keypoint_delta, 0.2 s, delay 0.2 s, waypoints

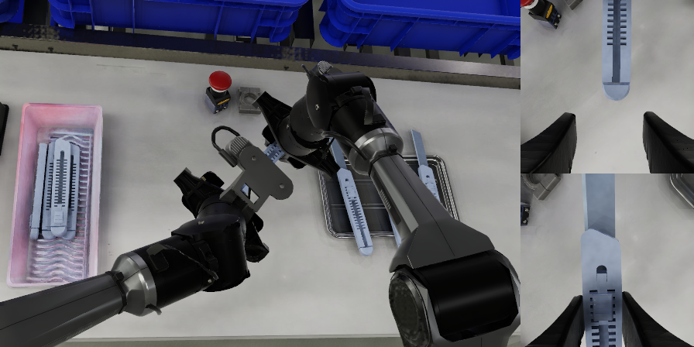R 162 742 424, -13 95 28, 76 27 -58, 23. L 84 731 326, 13 79 59, 77 30 -57, 46. Camera 875, 16 88 45, 98 -18 0

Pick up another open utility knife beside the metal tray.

R499493499517505491481493517 L505486499519491502513491510
